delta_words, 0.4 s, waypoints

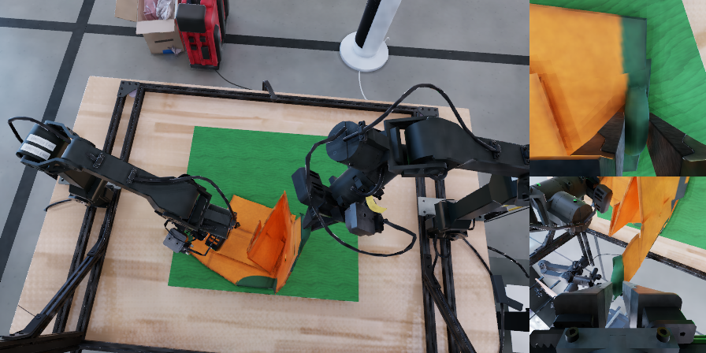R 89 616 142, -57 71 -41, 81 58 -13, 12. L -155 876 196, -3 100 2, -85 -3 52, 13. Camera 971, 1 94 35, 100 -1 0

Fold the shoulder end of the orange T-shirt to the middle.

R right 15 down 10 tipaway 0 close 12 L left 30 up 20 near 10 ccw 8 close 13
